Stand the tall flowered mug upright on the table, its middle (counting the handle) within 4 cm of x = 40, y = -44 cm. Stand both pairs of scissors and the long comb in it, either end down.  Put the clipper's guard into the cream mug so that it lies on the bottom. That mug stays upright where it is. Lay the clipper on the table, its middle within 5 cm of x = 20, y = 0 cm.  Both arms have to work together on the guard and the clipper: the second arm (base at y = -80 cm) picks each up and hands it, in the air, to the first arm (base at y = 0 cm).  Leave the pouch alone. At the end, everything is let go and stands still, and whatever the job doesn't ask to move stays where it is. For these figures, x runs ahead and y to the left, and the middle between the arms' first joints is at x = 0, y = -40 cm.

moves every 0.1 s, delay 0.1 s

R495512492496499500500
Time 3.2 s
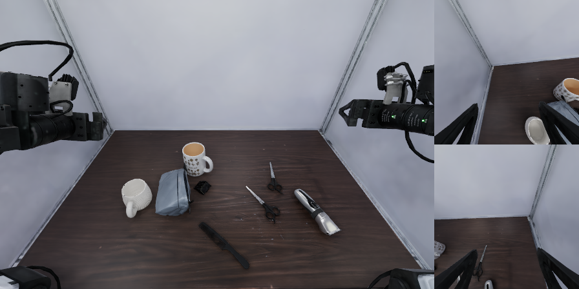C539 R600570369493541591600506505091 L411571359489543590599515505090

R489524485492498500500
R488526483491498500500
R485528478491497499500
R486528475491497499500
R484533472490496499500
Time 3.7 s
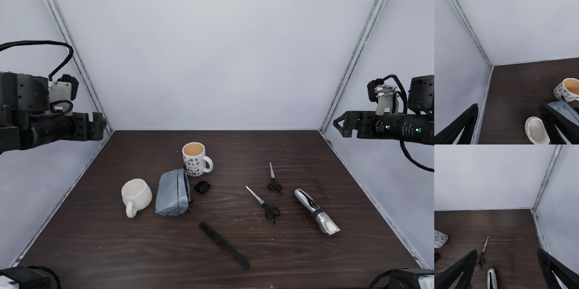C539 R596578364490549586599506508091 L411571359489543590599515505090

R488524478492497499500
R489525478492497499494
R489526477492497498494
R487533471490496498500
R491524478493498499500
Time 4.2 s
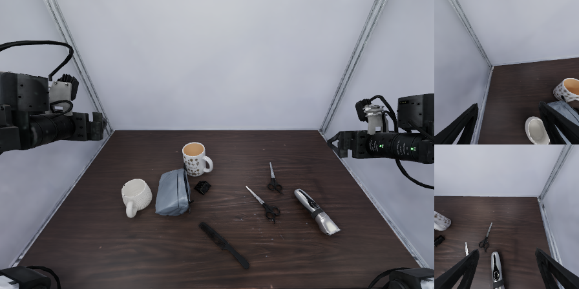C539 R591589355485559580599505514086 L411571359489543590599515505090

R493524478493498498500
R493527476492498498500
R490534471490497497500
R493525477492498498500
R495525477492498498495
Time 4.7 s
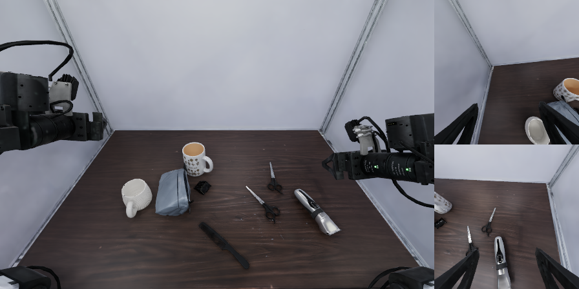C539 R587600345483567572598504520085 L411571359489543590599515505090

R497527475492498497495
R495534469490496496500
R496526475492498497500
R498525476492498497500
R499525476492498497500
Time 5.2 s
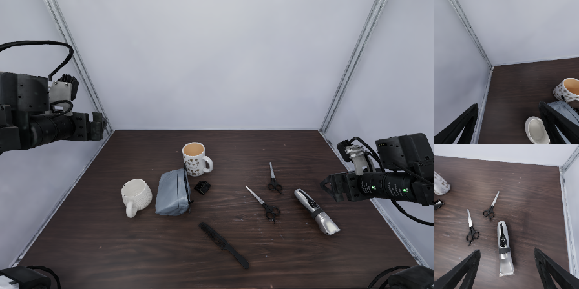C539 R585610336481574564597503525081 L411571359489543590599515505090

R499528474492497496500
R500526475492497496500
R501517484494499497500
R501514487495500498500
R501513489496499498500
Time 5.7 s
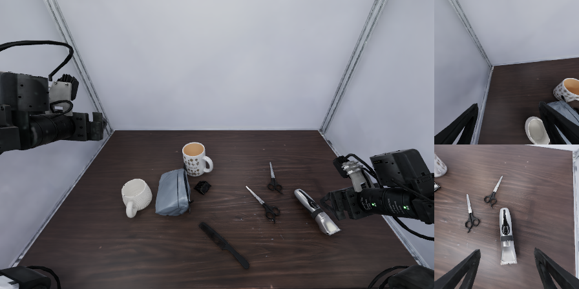C539 R584617328481579558596502529081 L411571359489543590599515505090

R500514487496499498500
R500513488497499498500
R500510490497499498500
R501510491497500498500
R501510491497500498500
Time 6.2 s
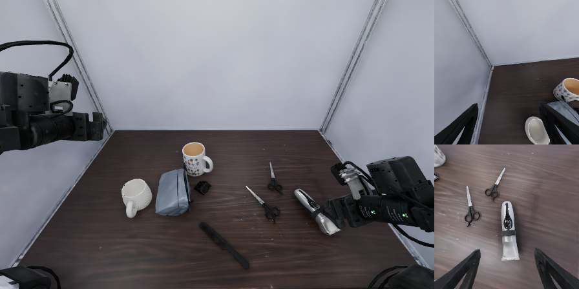C539 R583621325480581555595501532081 L411571359489543590599515505090

R501510491
R501508492
R502505495
R502503497
R502503498
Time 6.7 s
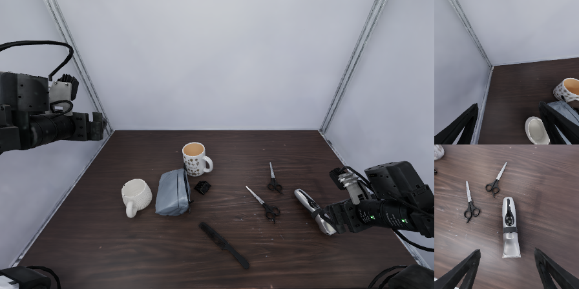C539 R583623323480582554594501533081 L411571359489543590599515505090

R502503498
R502503498
R502502498
R501502498
R501501498
hold
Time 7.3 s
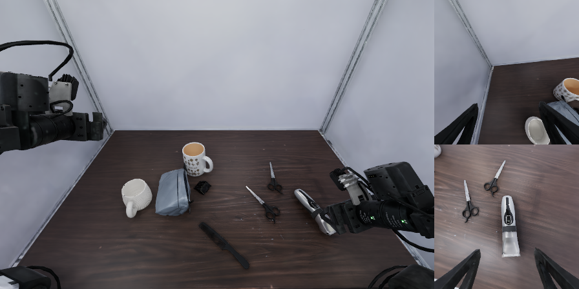C539 R583623323482582554595500532081 L411571359489543590599515505090

hold
hold
hold
R497505507502493501500
R495510513505487501500
R499516517505488501500
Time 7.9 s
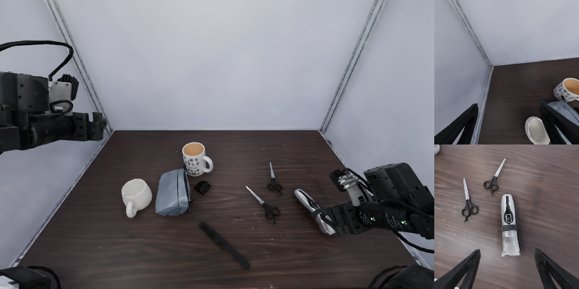C539 R584625322482583553594500533081 L411571359489543590599515505090

R502516521505491501500
R499515519505493502500
R495514516506493502500
R493516512507494502500
R493517511507495502500
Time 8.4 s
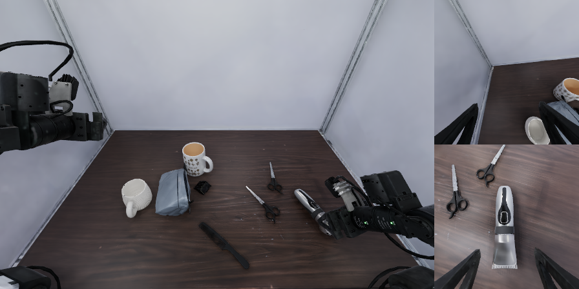C539 R586635325480584550593500537081 L411571359489543590599515505090

R495517508504496502500 L512504502498501492500
R496516505502496501500 L523508504495502484500
R495507506503496501500 L537511506492503477500
R495500508504497502500 L546508506491504473500
R495495509505497502500 L536498504495502477500
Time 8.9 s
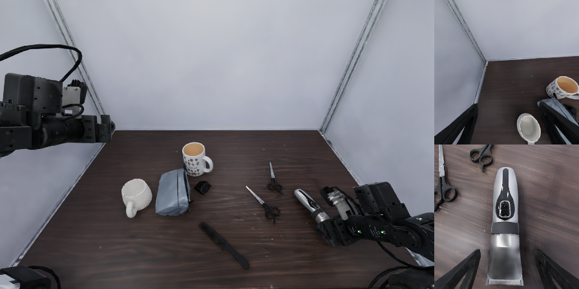C539 R586644324480585548592500538081 L417577360495550586600505503090

R496494509505497502500 L537496502494502477500
R496495507504497502500 L539498502492501476500
R496496506503497501500 L533496502494501480500
R497497505503497501460 L537499500492501479495
R498498504502498501460 L539501498490500478495
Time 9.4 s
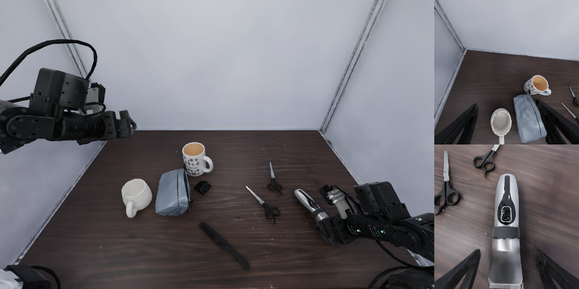C539 R585643325478583551592500540074 L430580362510558581598482501089

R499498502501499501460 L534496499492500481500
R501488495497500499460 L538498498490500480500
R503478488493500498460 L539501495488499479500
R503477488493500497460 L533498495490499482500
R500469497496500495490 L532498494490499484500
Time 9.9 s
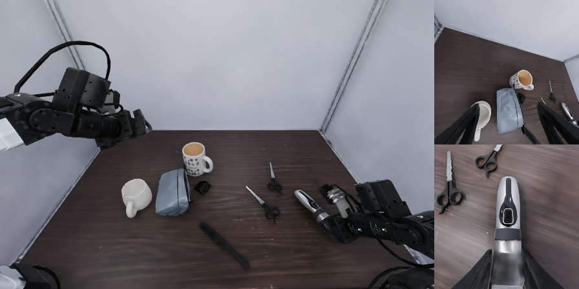C539 R585641324477585548591501541044 L443583361522565572593463505086

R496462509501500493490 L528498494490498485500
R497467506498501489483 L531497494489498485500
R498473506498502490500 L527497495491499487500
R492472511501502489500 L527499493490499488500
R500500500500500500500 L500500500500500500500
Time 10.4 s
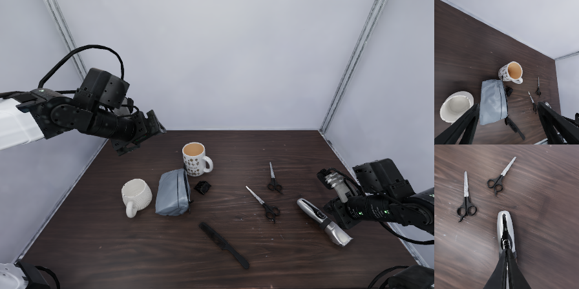C539 R582628329480584551589494545000 L453586359530571564587452512086

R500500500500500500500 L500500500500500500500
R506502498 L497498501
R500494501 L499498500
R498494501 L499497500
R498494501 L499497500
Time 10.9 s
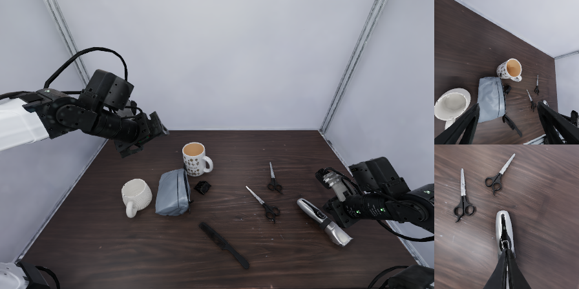C539 R582629329482585549589493545000 L454587359531572562586451513086

R507493492500498501531 L499497500
R514492484500496502531 L499498500
R517493480499495503524 L499498500
R515498474497494502540 L499498500
R508506470494492502540 L499498500
R505510469493492502532 L499497500
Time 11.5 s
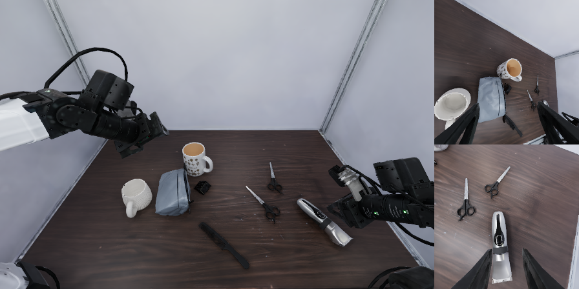C539 R587623327477580555589493546056 L454588359531572562586451513086

R504510472493493502509 L499497500
R502508475494494502505 L500496500
R500508478494494502500 L500496500
R500507478494495502500 L500497501
R501507479494496502500 L500498501
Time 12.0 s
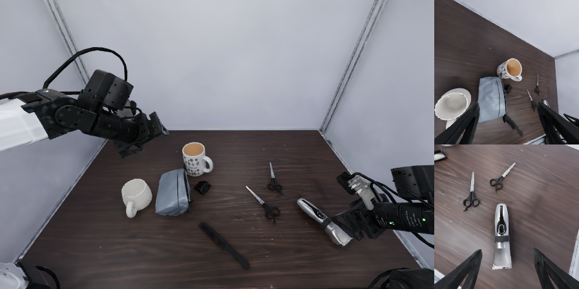C539 R589623322473580553586495551076 L454587358532572562586451513086

R501507480495496503500
R500507483495497502500
R498507485495497502500
R496508487495497502500
R496507489495498502500
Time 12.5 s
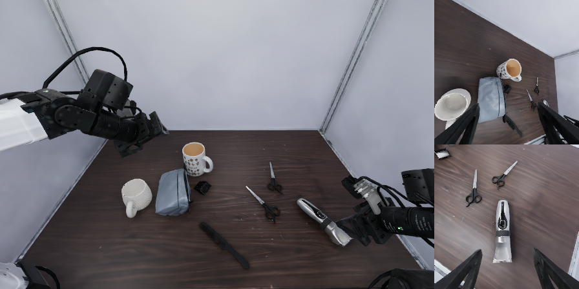C539 R590623319471580552585496553076 L454587359532571562586451513086

R497507490495499501500
R498506490495499501500
R498506491496500501500
R499504493497500501500
R499503496
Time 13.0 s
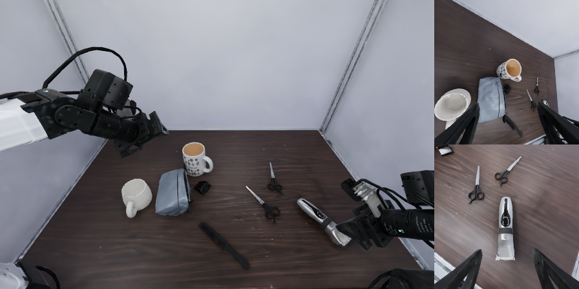C539 R590625317470582549584499554076 L454587359532571562586451513086

hold
hold
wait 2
R498507513503502500500
R496514525506503500500
R494525527506502500500
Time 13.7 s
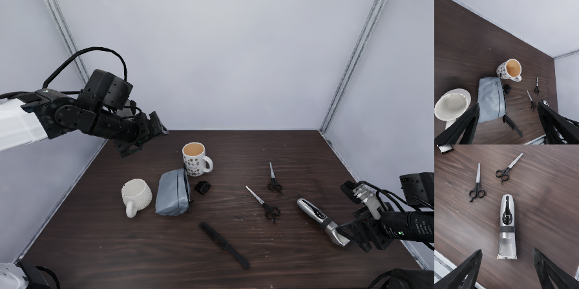C539 R589627316469582548584500555076 L454587359532571562586451513086

R495528527506502500500
R498526522506503500500
R501524518507503499500
R502522512505503499500
R502521507503502499500
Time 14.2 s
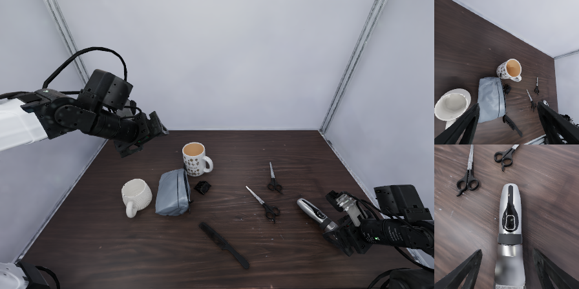C539 R587641319467583545583502555076 L454587359532571562586451513086

R502512507502502499500
R502503509503502499500
R502496511505502499500
R502496510504502499500
R502496509504502499460
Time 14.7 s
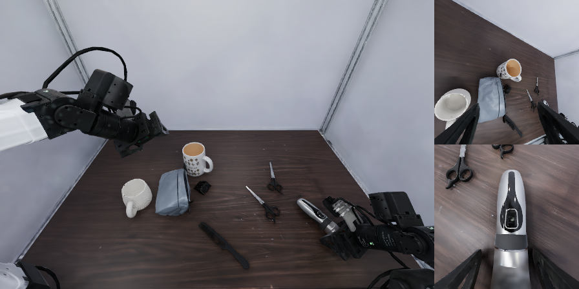C539 R587646318468583545583503555076 L454587359532571562586451513086

R502497508503502499460
R502497507503502499460
R501498505502501499460
R501498504502501499460
R500498503502501500460
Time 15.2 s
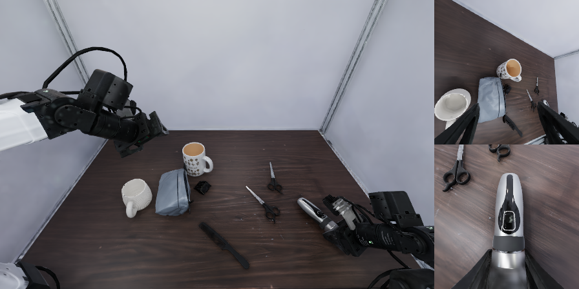C539 R587646320469583547584501554044 L454587359532571562586451513086

R500486496498500500490
R500474489494500499490
R498461496496499498490
R496453506499499498490
R495451514502499498490
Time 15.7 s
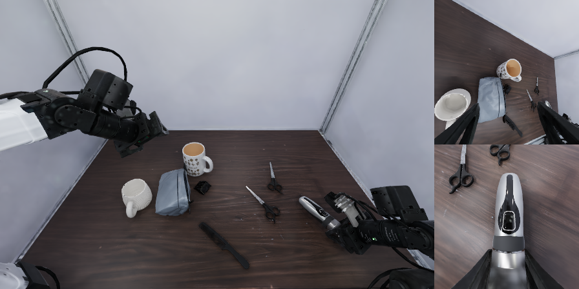C539 R587640319470584545584501554044 L454587359532571562586451513085

R496463511501499498490
R491467513500498497490
R486467517500496496490
R481462523500495496490
R485464522501497497490
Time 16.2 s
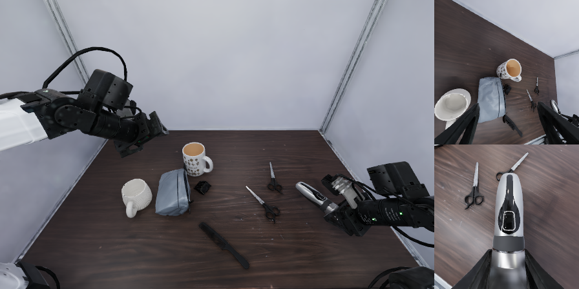C539 R583628325471585545581497558044 L454587359532571562586451513085

R482466522502498497490
R478469520502497497490
R471466522503495497490
R477469521503497498490
R475471520504497498490 L501503496496498498500
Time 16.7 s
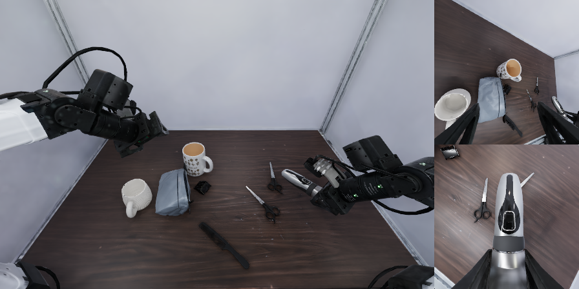C539 R573619334472586542576494564044 L454587359532571562586451513085

R473473519504497498490 L502507492492497496500
R465472520504496497490 L502510489488495494500
R471474517504497498490 L502511488488495495500
R471475516504498499490 L503512487485494495500
R470476515504498499490 L504514486484494494500
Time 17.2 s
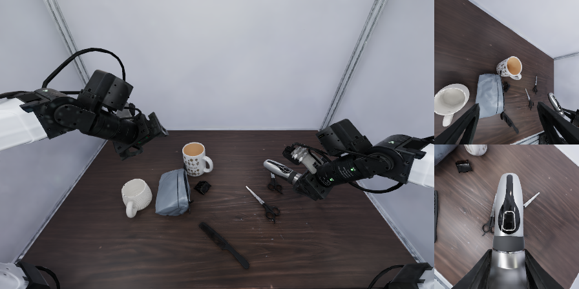C539 R561614340471587541571490570044 L454588357532574560584448519085

R462475516504497498490 L505516484482493494500
R468477513504497499490 L505518486483494496500
R468479511505498499490 L505519485482493496500
R468480509505498499490 L505517485481493496500
R460479509505497499490 L506517483480493496500
